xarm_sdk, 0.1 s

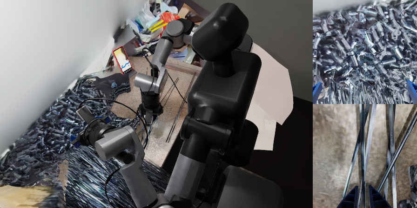R 292 28 22, -1 3 -100, 94 33 0, 13. L 440 322 250, 80 -21 -57, -26 -97 -1, 102. Camera -35 625 1031, 27 -55 -79, -89 -45 0
right.set_servo_cartesian([291.7, 28.4, 22.1, -179.8, -1.7, 109.4])
right.set_gripper_position(104)
left.set_servo_cartesian([440.0, 322.1, 250.3, -178.8, -55.5, -15.9])
left.set_gripper_position(850)

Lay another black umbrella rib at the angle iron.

right.set_servo_cartesian([291.1, 28.2, 21.0, -179.9, -1.7, 109.8])
right.set_gripper_position(0)
